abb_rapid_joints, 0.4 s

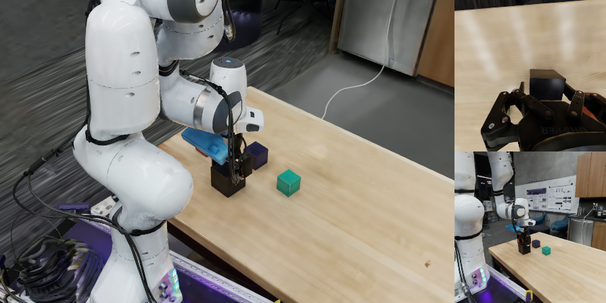R joints -12 2 11 -163 -4 166 19, 356 3 41, -2 0 -100, 28 96 -1, 88. Camera -515 -486 969, 67 37 -64, 49 -87 0
MoveAbsJ [-11.6,1.8,11.1,-163.0,-3.5,166.0,19.3], vmax, fine, tool0;
g_MoveTo 88.3;

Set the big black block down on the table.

MoveAbsJ [-11.5,2.2,11.0,-163.2,-5.2,167.4,21.6], vmax, fine, tool0;
g_MoveTo 88.6;
